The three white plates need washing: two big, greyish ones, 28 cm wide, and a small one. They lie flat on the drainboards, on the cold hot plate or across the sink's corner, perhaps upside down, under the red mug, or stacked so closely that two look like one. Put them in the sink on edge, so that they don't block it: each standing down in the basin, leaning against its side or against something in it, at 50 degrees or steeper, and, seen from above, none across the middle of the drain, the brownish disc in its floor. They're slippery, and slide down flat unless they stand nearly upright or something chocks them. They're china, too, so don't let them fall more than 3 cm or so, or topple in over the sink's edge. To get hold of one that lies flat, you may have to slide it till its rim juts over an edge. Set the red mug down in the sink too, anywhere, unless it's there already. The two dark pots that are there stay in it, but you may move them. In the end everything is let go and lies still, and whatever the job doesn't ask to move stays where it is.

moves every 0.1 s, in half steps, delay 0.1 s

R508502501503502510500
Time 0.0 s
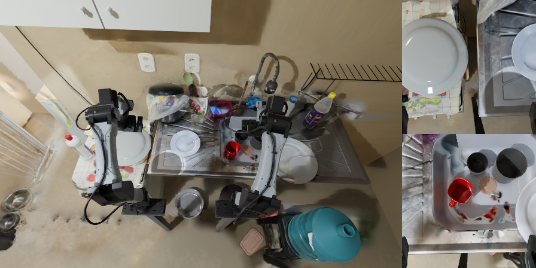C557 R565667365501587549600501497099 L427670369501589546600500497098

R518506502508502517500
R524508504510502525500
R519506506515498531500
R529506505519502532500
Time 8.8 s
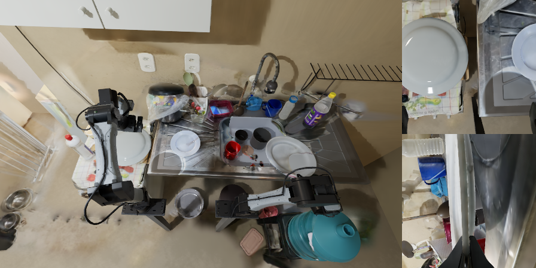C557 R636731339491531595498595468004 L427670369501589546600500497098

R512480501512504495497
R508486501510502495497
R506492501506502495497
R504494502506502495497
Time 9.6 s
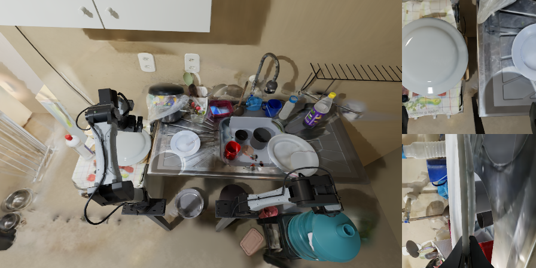C557 R637729339493528596499596472004 L427670369501589546600500497098

R502496500
hold
hold
hold
hold
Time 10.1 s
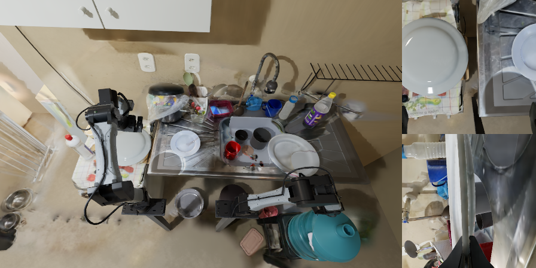C557 R638729339493528596501596472004 L427670369501589546600500497098

R501488508496496498497
R503478514489490493497
R506468522485486489497
R506464524479482490497
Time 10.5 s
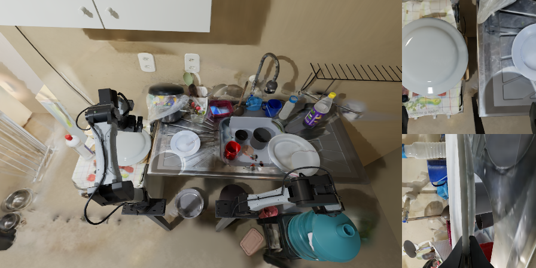C557 R638728339494528596502596472004 L427670369501589546600500497098

R509458535473478484497
R510454541466474481497
R514452543462472475497
R516450541459472473497
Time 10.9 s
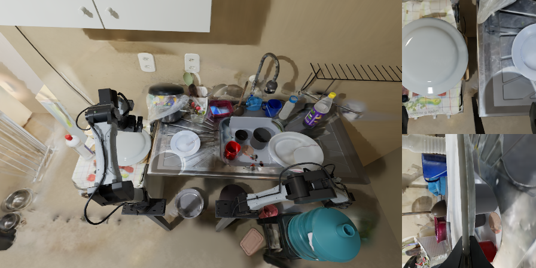C557 R642721344489539591518591463004 L427670369501589546600500497098

R511450535459472472497
R507452530459474472497
R500452528459472472497
R498448526459472470497
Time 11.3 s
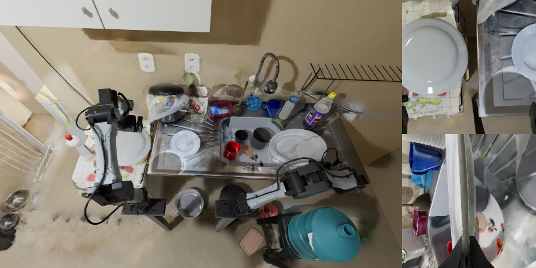C557 R646712350485554583539580454004 L427670369501589546600500497098

R496448524459472468497
R494452523459472466497
R492458523459472466497
R494462523458472462497
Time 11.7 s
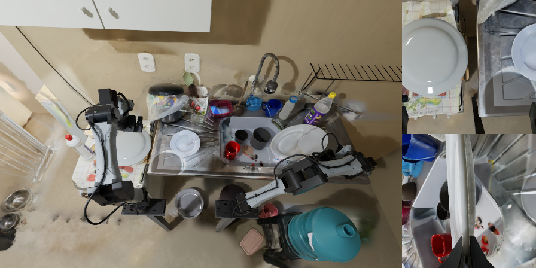C557 R646701356485567572559565451004 L427670369501589546600500497098

R496468522460472459497
R498476522460474457497
R500480522460474455497
R502480522460476451497
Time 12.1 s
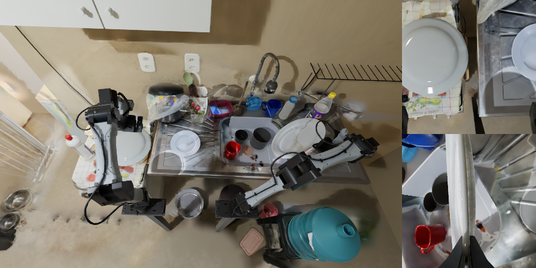C557 R643692362489577562576547456004 L427670369501589546600500497098

R504478520463476449497
R503476516465476445497
R503468510469476441497
R500452504470476436497
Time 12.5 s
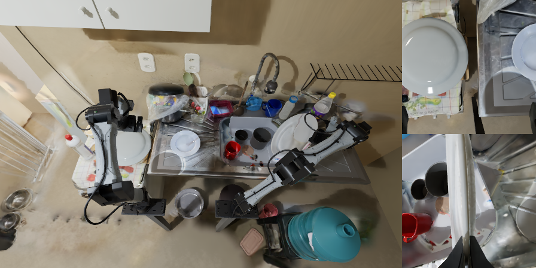C557 R637689368492585552589530466004 L427670369501589546600500497098

R498432500476476432497
R496426498478476430497
R492424501484478433497
R490426505489480439497
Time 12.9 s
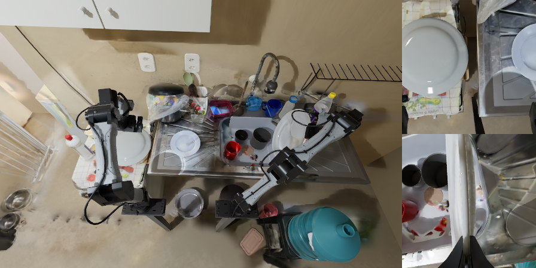C557 R630681370501588547598510481004 L427670369501589546600500497098

R510452501490492451497
R532476497488502461497
R550494496487508467497
R556500495487512469497
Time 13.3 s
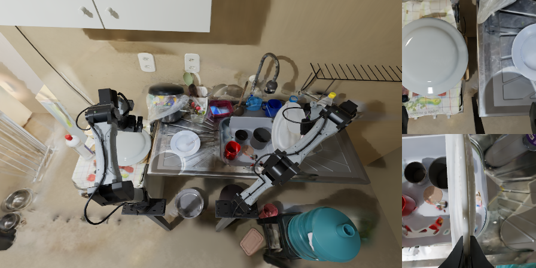C557 R623673371505587549600499492004 L427670369501589546600500497098

R556500497487512469497
R558498497489514469497
R556498499489512471497
R552496501492512473497
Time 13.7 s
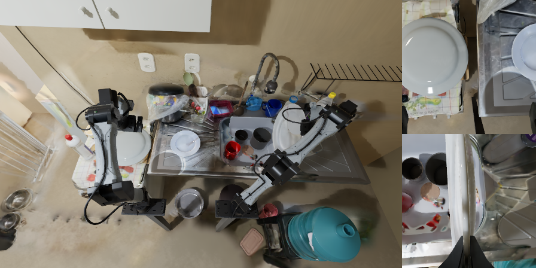C557 R624673370507588547600497492004 L427670369501589546600500497098

R548494502494510474497
R544494502496510478497
R538494501498508482497
R530496499499508488497
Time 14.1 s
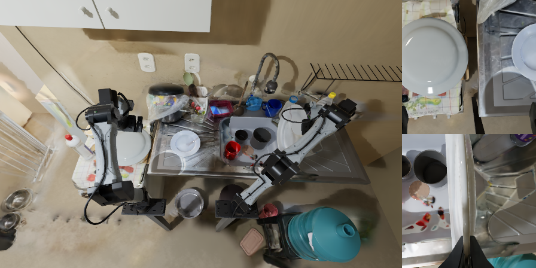C557 R626673371513589545599491491004 L427670369501589546600500497098

R520498500497506492497
R512500499
R506500499
hold
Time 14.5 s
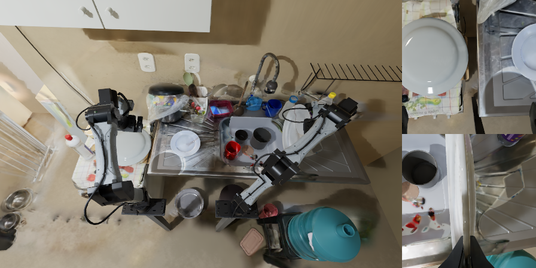C557 R630672370519588544598485488004 L427670369501589546600500497098

R500504502
R500504500
hold
hold
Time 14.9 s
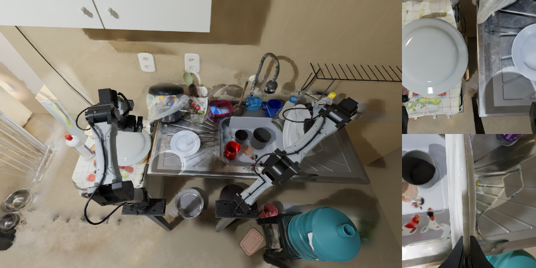C557 R630673371519588543598485487004 L427670369501589546600500497098

hold
R496500498
R496502498
R496502498
R511526509
R524550520500498502497
R526554522
R530572523497498506497
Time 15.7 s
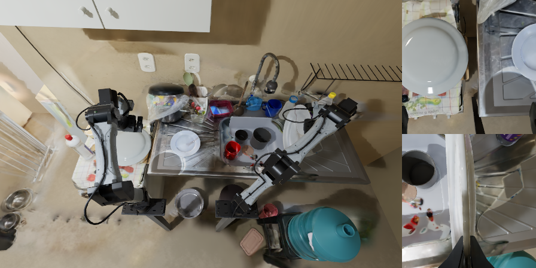C557 R631675371519588543598485487004 L427670369501589546600500497098

R530580523497498508497
R526570520497498506497
R522578520495498509497
R518582520493498509497
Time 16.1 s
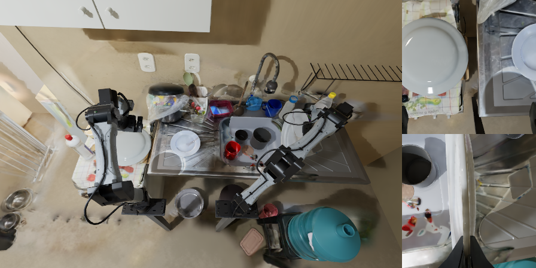C557 R635685374516590540599488488004 L427670369501589546600500497098

R516586527491498507497
R513592531489498507497
R506568522491498507497
R504562520491500507497
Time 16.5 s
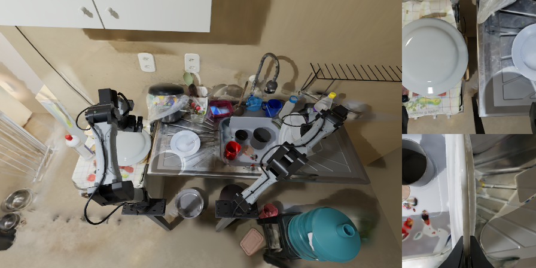C557 R637695378513592537599491489004 L427670369501589546600500497098

R503554514490500505497
R503554514490500505497
R501542510492500505497
R499536506492500505497
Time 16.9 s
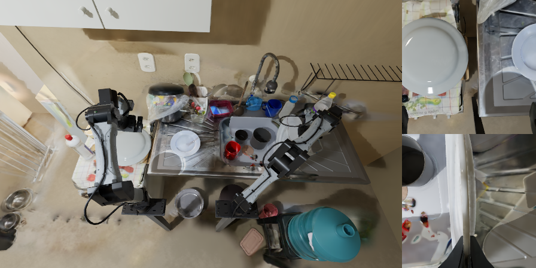C557 R638703382510594534599493491004 L427670369501589546600500497098

R498530504494502505497
R498528504494500503497
R499528506494500503497
R496528504492500505497
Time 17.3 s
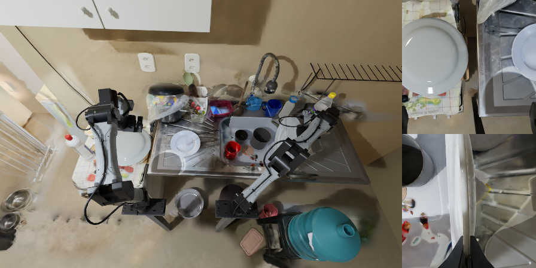C557 R639706383509594533599494491004 L427670369501589546600500497098

R496528504492500505497
R496526502492500505497
R496520498494500505497
R496512496
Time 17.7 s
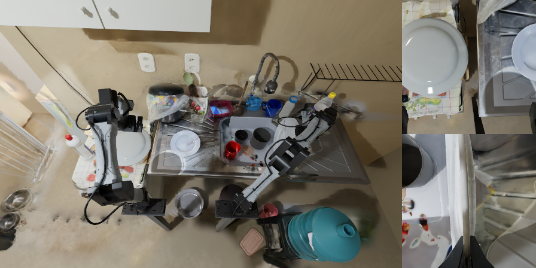C557 R639710385508595531600495492004 L427670369501589546600500497098

R496506496
R496506496
R496506496
R495506494
R495506494
R495504494
R496504496
R498508498498500500497
R500512502500500498497
R502512502
R500518502
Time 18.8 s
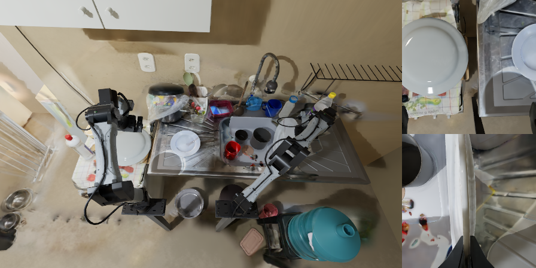C557 R639711385508595530600495492004 L427670369501589546600500497098

R500524500
R500526498
R500524498
R500520498
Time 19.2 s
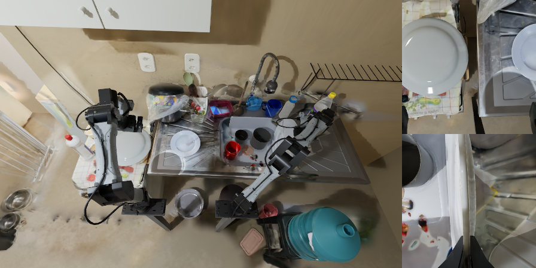C557 R638714385507595530600495492004 L427670369501589546600500497098

R500516498
R500514498
R498520496
R500500500500500500497
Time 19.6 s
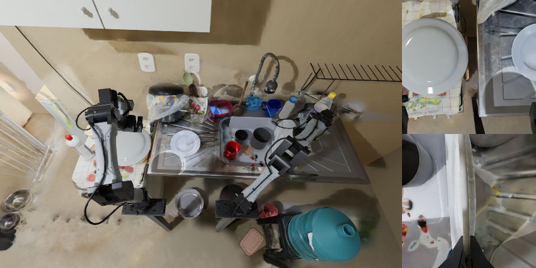C557 R638716385507595530600495492004 L427670369501589546600500497098

R500500500
hold
hold
hold
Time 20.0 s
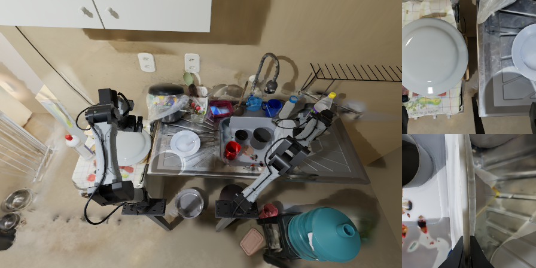C557 R638716386507595530600495492004 L427670369501589546600500497098

R500506500
R502512500500500500497
R500510498500500500540
R500510498500500500540
R495510492498500502538
R489512485494500505515
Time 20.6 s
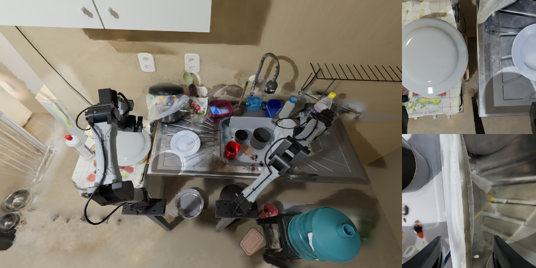C557 R640715387510594532599493492045 L427670369501589546600500497098

R471484464491500513507
R455454448488500519500
R425436446493504529500
R395436445499506536500
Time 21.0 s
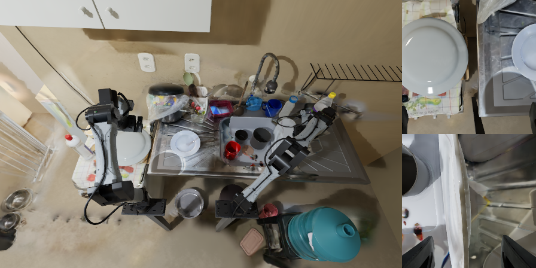C557 R640710388510593535599492492056 L427670369501589546600500497098

R371466447498506542500
R363496454496506545500
R366526464492504547500
R369546472488504547500
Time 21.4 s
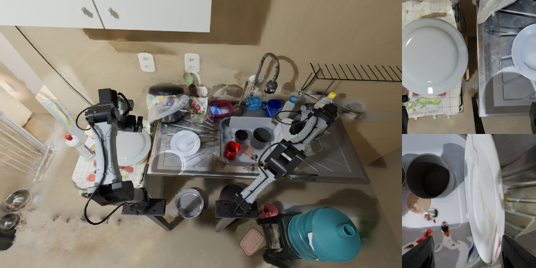C557 R627698385502591542599503489056 L427670369501589546600500497098

R375548469488504545500
R377542469490504543500
R409530472491502531500
R414526478495502529495
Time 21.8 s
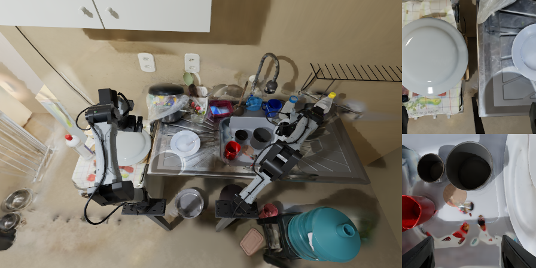C557 R610703384486590541597520488056 L427670369501589546600500497098

R408532478493502531495
R389540476491502537500
R412534478491502531500
R414532478493502531500
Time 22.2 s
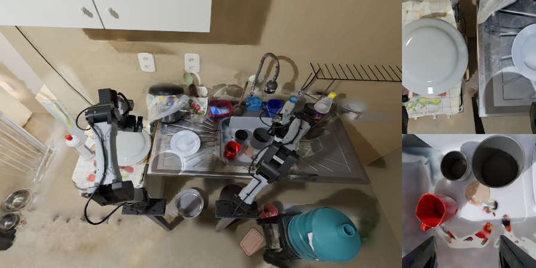C557 R599704385477588542595530489052 L427670369501589546600500497098

R410534476493502531500
R391538474491502535500
R411532476491500529500
R416530477493502531492
